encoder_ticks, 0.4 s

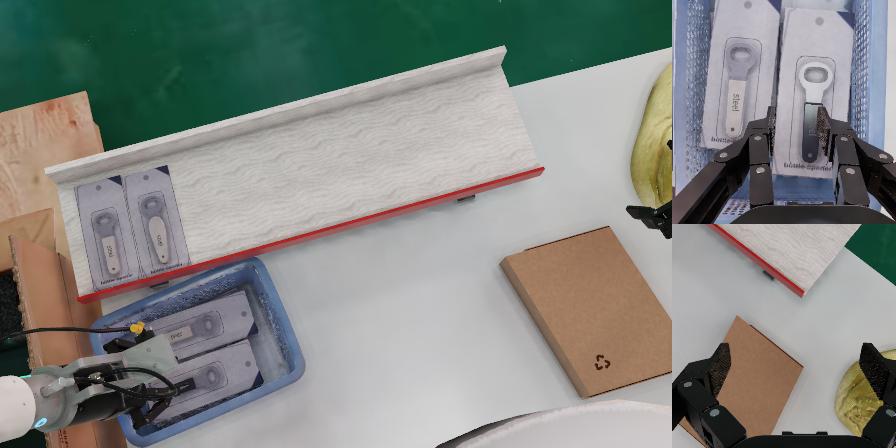R joints -53 12 90 73 -70 -79 43, 432 -379 295, 41 34 -85, 63 -77 0, 97. L joints 85 -36 -86 -54 60 64 3, 389 264 82, 8 -44 -90, -99 -16 -1, 34. Camera 226 73 1201, 27 -7 -96, -27 -96 0
1444,2179,3067,2882,1253,1147,2536,97,3015,1633,1065,1432,2728,2782,2084,34

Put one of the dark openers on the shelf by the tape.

1444,2179,3067,2882,1253,1147,2536,97,3029,1611,1052,1494,2712,2832,2179,34
